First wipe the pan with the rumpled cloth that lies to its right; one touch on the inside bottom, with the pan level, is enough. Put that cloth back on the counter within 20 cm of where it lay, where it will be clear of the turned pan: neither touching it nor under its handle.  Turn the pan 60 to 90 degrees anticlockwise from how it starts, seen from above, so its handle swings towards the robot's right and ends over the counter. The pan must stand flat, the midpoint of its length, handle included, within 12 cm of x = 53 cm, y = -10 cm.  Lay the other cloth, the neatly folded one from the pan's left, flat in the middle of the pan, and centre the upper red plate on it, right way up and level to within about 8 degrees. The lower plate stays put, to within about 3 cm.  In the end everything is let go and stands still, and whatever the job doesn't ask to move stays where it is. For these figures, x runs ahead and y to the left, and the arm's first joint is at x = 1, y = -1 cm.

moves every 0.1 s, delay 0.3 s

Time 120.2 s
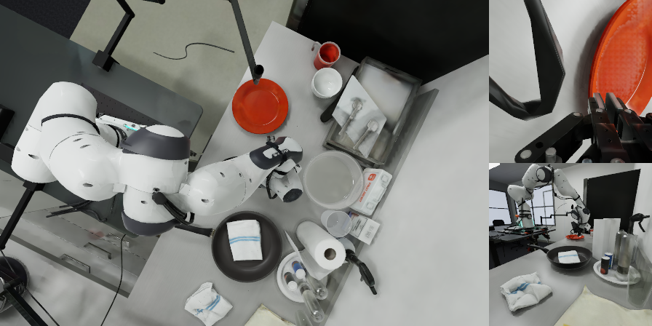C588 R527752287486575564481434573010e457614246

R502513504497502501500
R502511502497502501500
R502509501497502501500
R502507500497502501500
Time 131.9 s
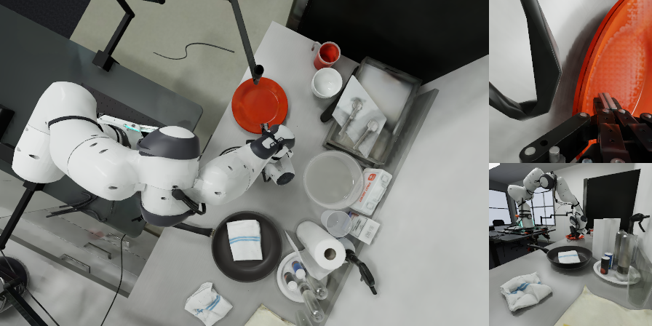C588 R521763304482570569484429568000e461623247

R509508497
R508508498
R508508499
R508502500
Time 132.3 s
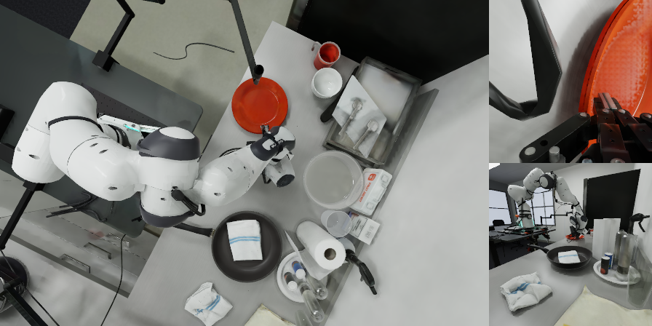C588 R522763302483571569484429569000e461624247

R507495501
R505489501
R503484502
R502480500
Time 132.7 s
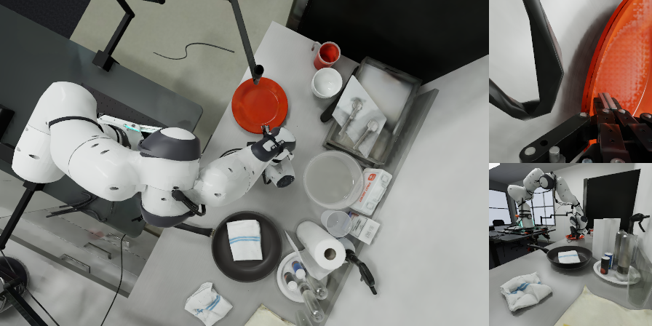C588 R523764302484570569484429568000e461624247

R502477498499500500500
R502480491497500499514
R501484484496501500500
R498488480495501500500
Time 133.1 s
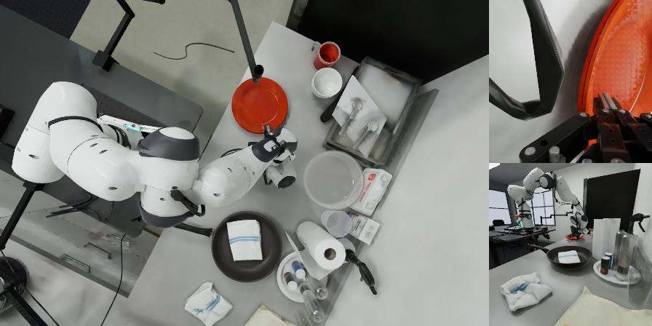C588 R524761302484570570484429568000e461623247

R496492479494501501495
R495493482494500501493
R494494488495500501495
R494495490496500501500
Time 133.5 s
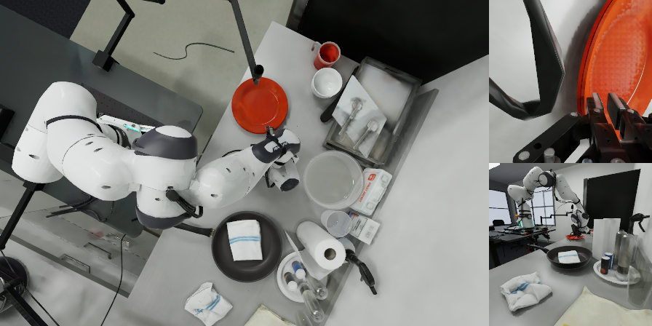C588 R527758298486572568483431570013e460620247

R493495490495500501500
R494496489495499501500
R494496488495499501500
R495496487494499501500
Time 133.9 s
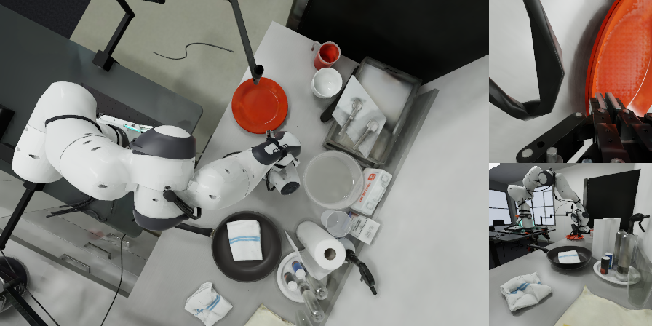C588 R528758294487573567483432571007e459619247

R494496490495499501500
R494496493495499501500
R494496496496500501500
R493497497496500502500
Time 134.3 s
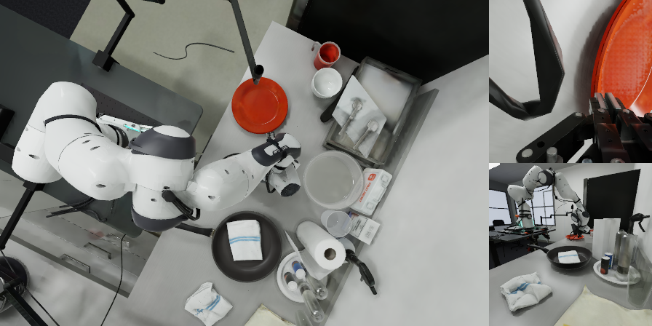C588 R528757291487575565482434573007e459618247

R493497497496500502500
R493497497496500502500
R494497498496500501500
R496498499
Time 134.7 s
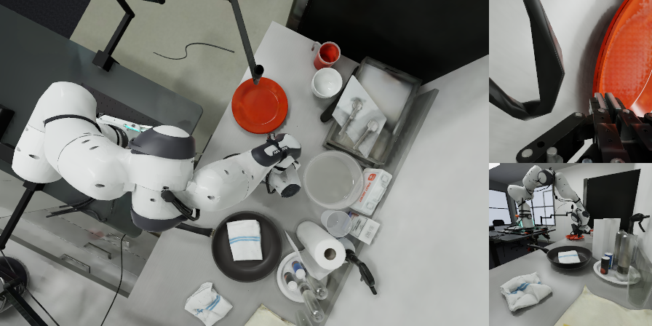C588 R528757291487575565482434573007e459618247

R498499499
hold
hold
R501502499
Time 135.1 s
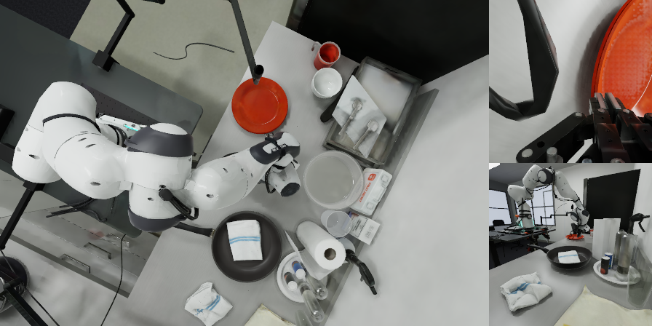C588 R527756290486577563483436575007e459616247

R501502500
R502501501
R502501501
R502501501
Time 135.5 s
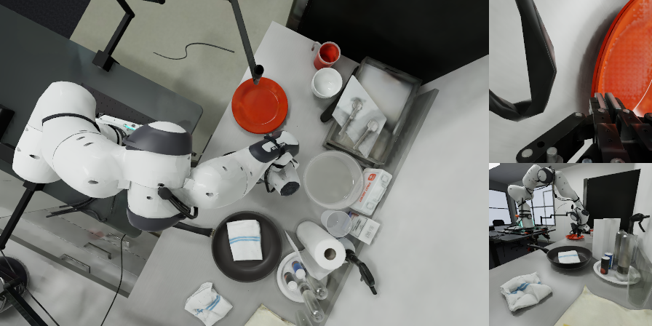C588 R526756290486577562483437575007e459615248

R502501501
R502501501
R500502509507500501493
R498504516513500503493
R497505523513500503495
R500505526511500501500
R501504527508500499500
R502502529506500499500
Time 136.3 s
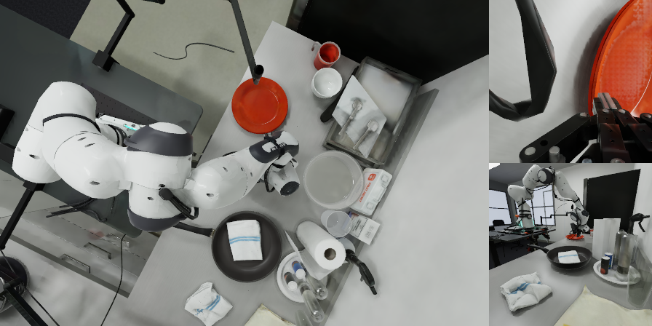C588 R524757293484574565485433573000e459616247

R503503527505501498500
R503506524504502498500
R503510519503502498500
R502512514503502499500
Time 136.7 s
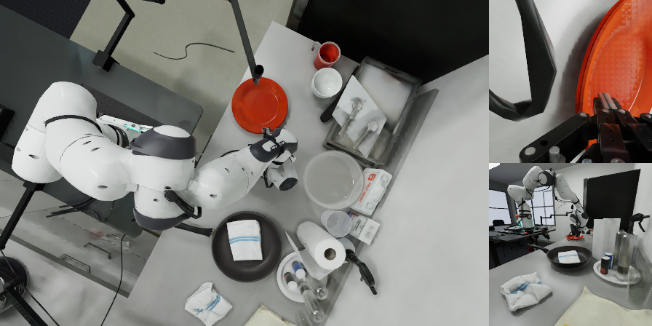C588 R523758300482572568484430570000e460620247

R502512510503502499500
R504512508504502499500
R506513507504502498500
R508513507504502498500
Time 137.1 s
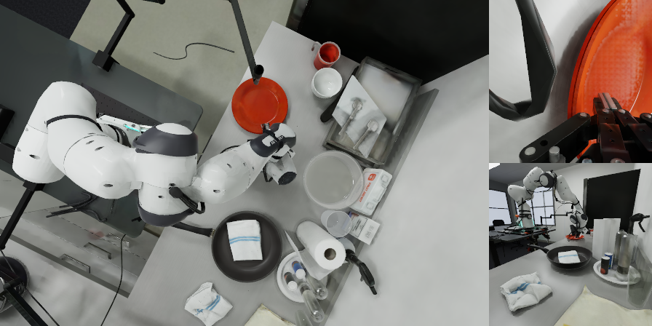C588 R522761304482572567484430570000e461622248

R509510504503502498500
R510507502503502498500
R511504499503501498500
R511503497503501498500
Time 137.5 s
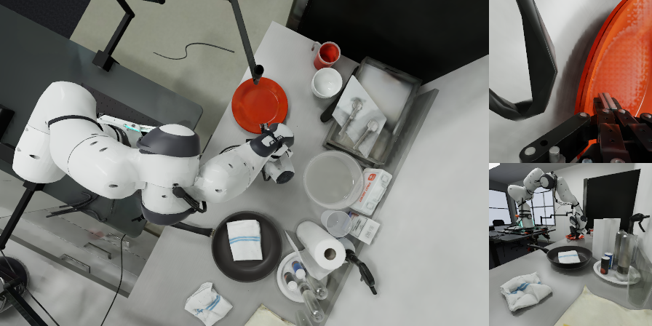C588 R521764304482571568485430570000e461623248

R510503495503501498500
R509503493503501498500
R508503492503501498500
R507503490503501499500
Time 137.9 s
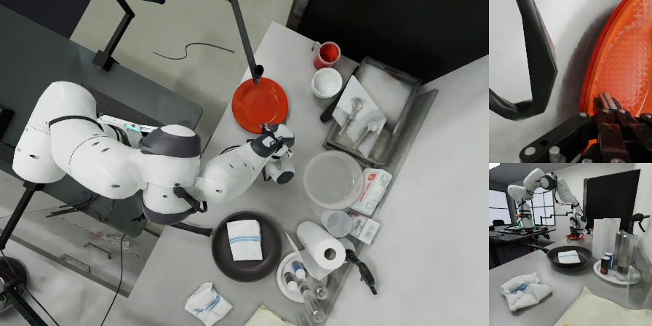C588 R522765304483571568485430570000e461624248

R507504489504501499500
R506504488504500499500
R506504489503500499500
R505505491503500498500
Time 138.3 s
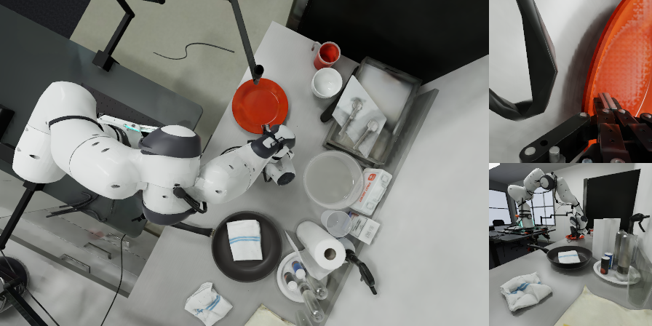C588 R523764303483572568485430570000e461624248

R505505493503500498500
R504505494503500499500
R504500495503500499500
R504495495503500499500
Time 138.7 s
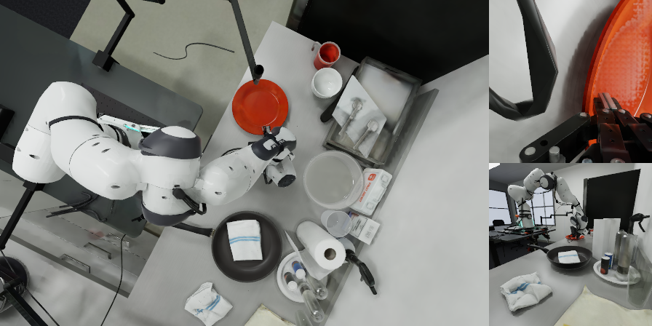C588 R523764301483571568485430570000e461625248

R503490496503501499500
R503485497
R502480498
R501476499
R500476496501500499514
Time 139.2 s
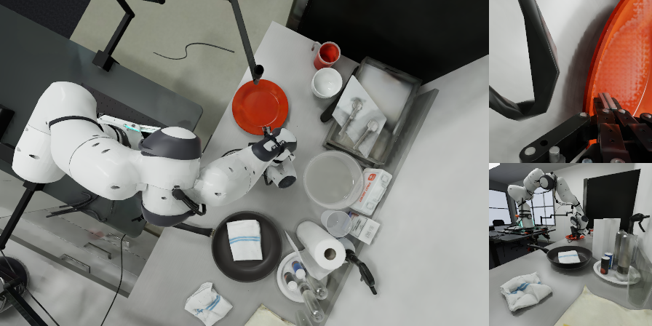C588 R524764301483571568485430569000e461624247

R499478492499500499500
R498482488498500499500
R497486486497500500494
R496489486497500500492
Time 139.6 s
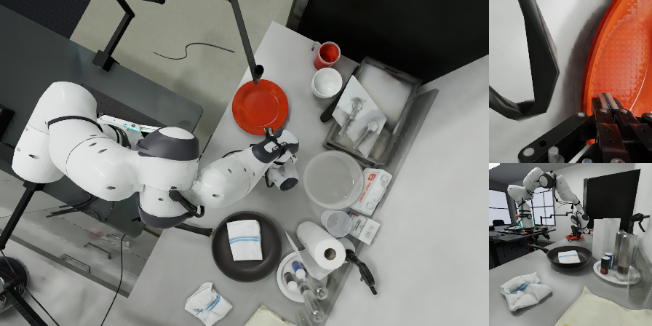C588 R526761298485572568484430570008e460622247

R494491491498500500495
R494492493498499500500
R494493494497499500500
R495493493497499500500
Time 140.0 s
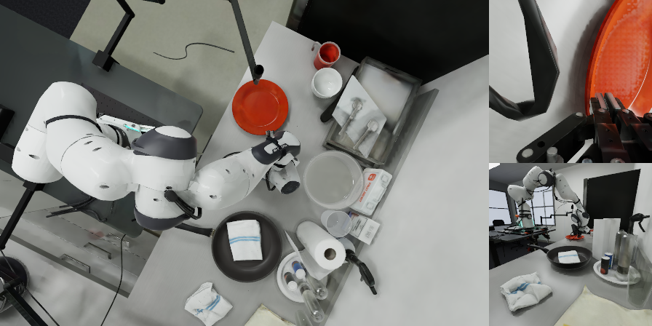C588 R528758294486574566484433572006e460620247

R495493491496499500500
R496494492496499500500
R495494495497499500500
R495495498
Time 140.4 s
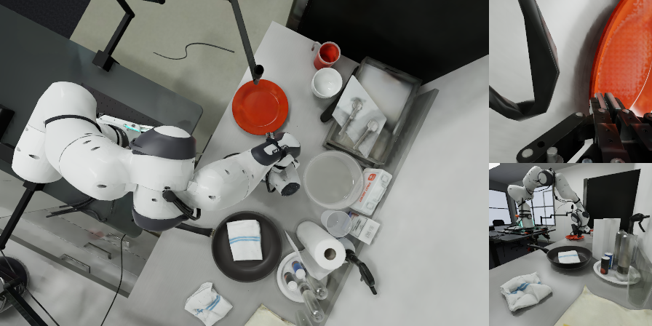C588 R528758292487575565483434573006e459619247

R494495500
R494495501
R494495501
R494495500
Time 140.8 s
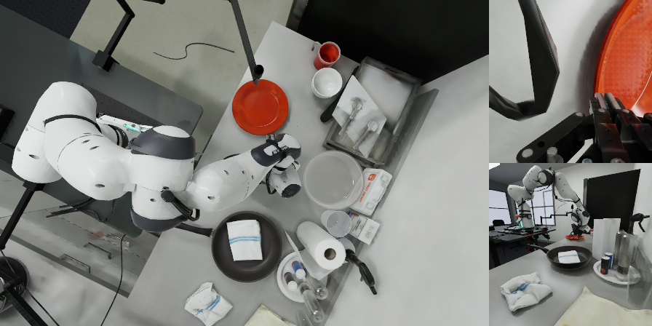C588 R528758290487576564483435574006e459618247

R495495500
R497496500
R498498500
hold
hold
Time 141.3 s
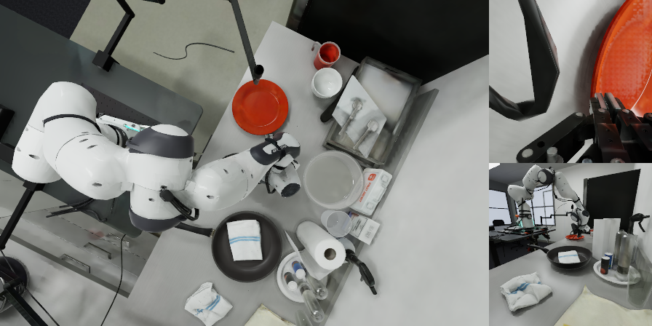C588 R527757290486576563482435574006e459617247

hold
hold
hold
hold
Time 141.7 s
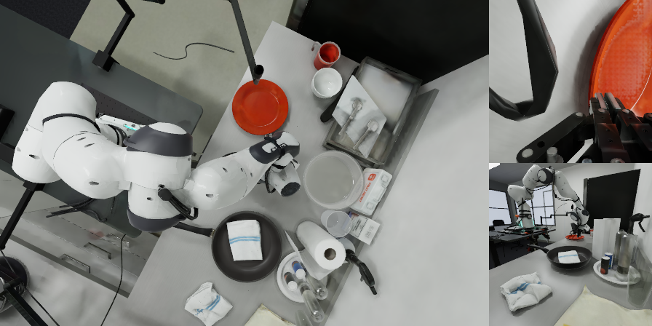C588 R526756290486577562483436575006e459616247

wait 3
R501505501
R501509502
R500512502
R500514503
R501513503
R502511504
R503510504
R504509505
R504509506
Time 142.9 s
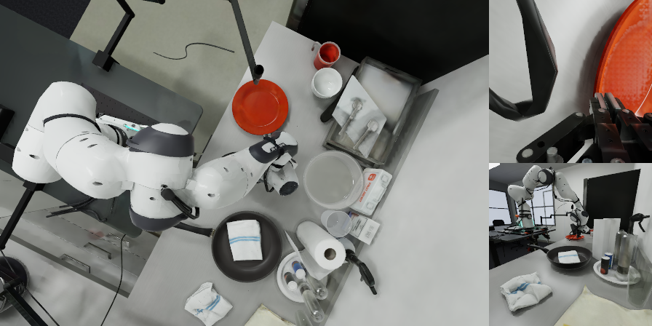C588 R525759291486577562483436575006e459617247

R505507505
R505506504
R506505503
R506504502
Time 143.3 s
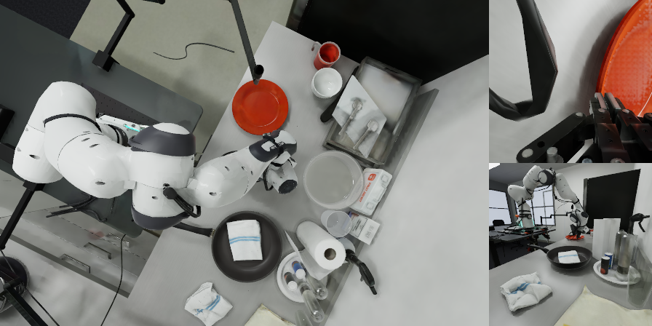C588 R524761292485577562483436575006e460618248

R506504501
R506504501
R505503502
R504502502
R502501502
R501500502
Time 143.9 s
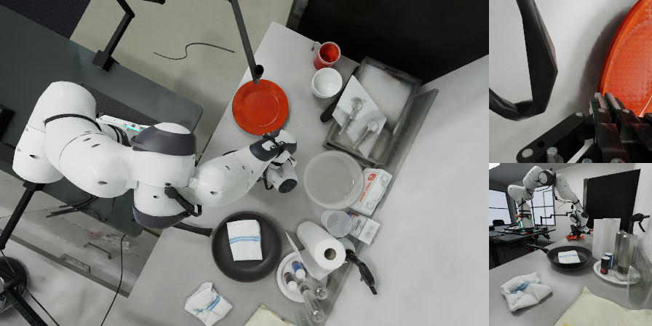C588 R525761292486577562483436575006e460619248

R500499501
R500498501
R499498500
R499498500
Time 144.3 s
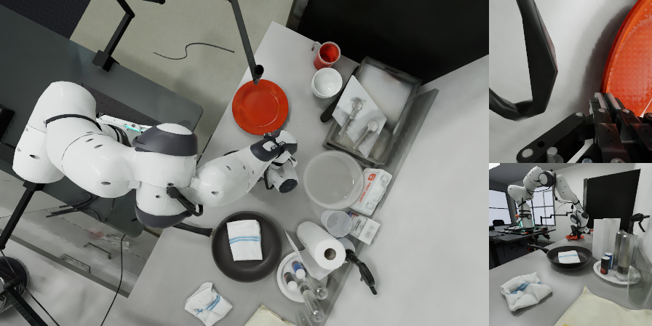C588 R526762292486577562483436575006e460620248

R499498500
R499498500
R499498500
R499498500
R499498500
R499498501
R499497501
R499497501500500500506
R499497500500501500506
R499497500
R499497500
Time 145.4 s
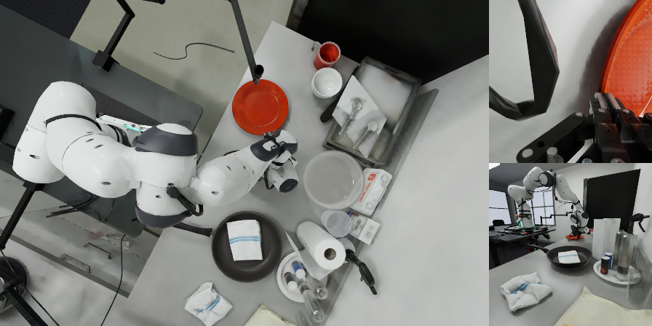C588 R526762293486577562483436575008e460620248

R499497500
R499497500
R499498500
R498498500
R498498500
R498499500
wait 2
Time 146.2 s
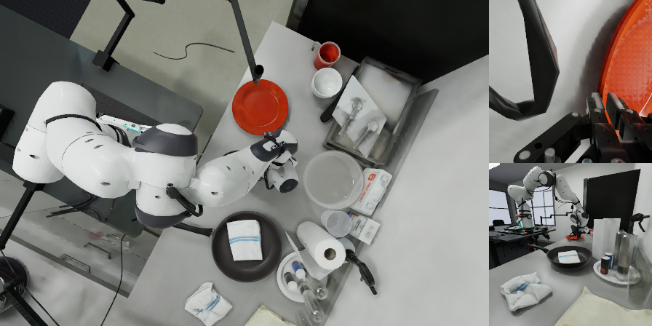C588 R526762293486577563483436575013e460620248

hold
hold
hold
hold
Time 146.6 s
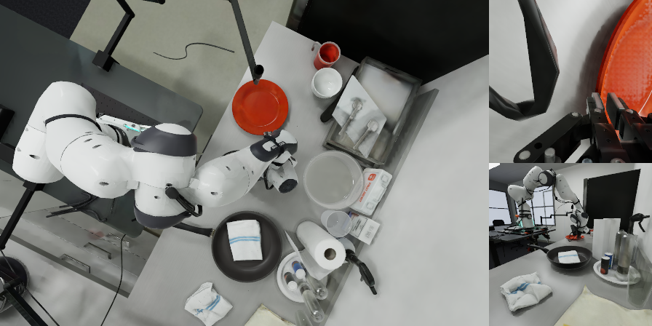C588 R526761293486577563483436575013e460619248

R501502501
R500503502
R500504504
R500504505
R500505505
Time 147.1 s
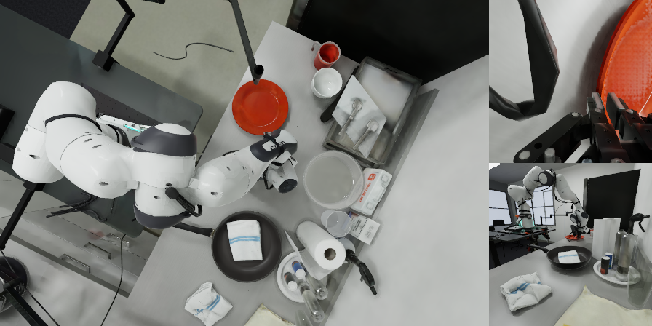C588 R526761293486577563483436575013e460619248

R500506505
R500506504
R501505504
R502505503
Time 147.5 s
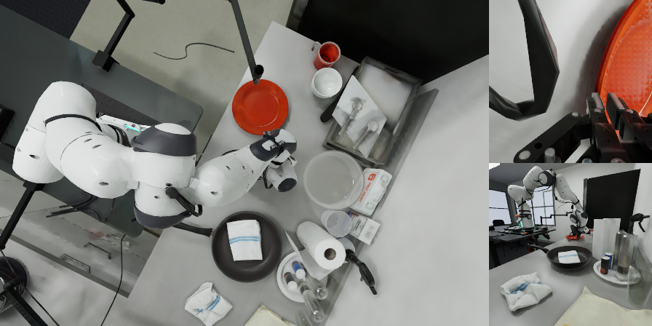C588 R525762294486577563483436575013e460619248

R502505503
R502505502
R502505502
R502505502
R502504502
R502504502
R503503501
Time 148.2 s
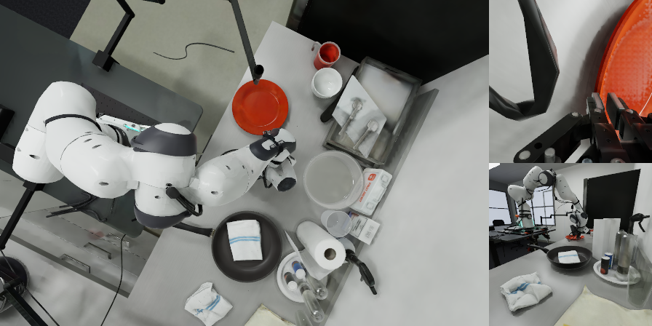C588 R525762294486577563483436575013e460619248

R503503501
R503503501
R502502501
R501502501
R500502500
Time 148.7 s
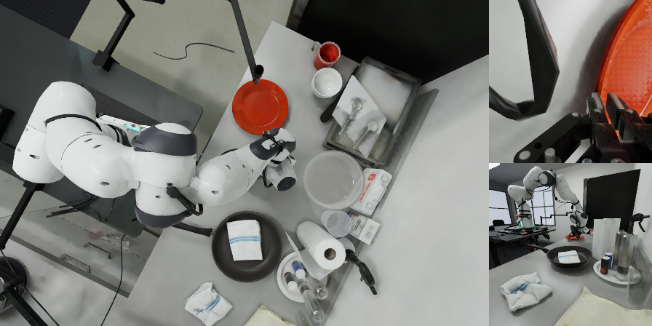C588 R525762294486577563483436575013e460619248

hold
hold
hold
hold
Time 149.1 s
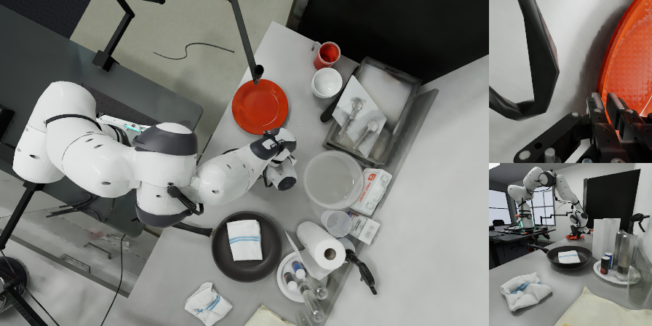C588 R526763295487577563483436575013e460620248

R499501500500499501488
R499501500500499501488
R499501500500499501491
hold
R498499499
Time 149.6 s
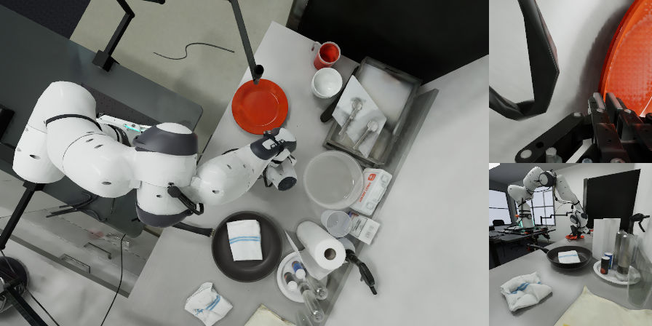C588 R526763295487577563483436575006e460620248

R498499499
R498499499
R498499499
R498499499
R498499498
R498499498
R498499498
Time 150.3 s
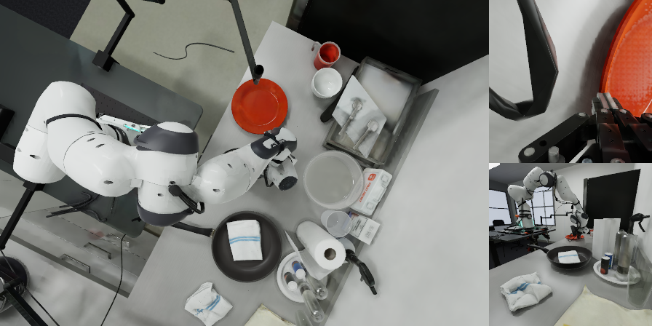C588 R526763295486577563483436575002e461621249

R498499498
R499499498
R499499498
R499499498
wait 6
R500492498502500500498
R500484498505500501498
R500476497508501501498
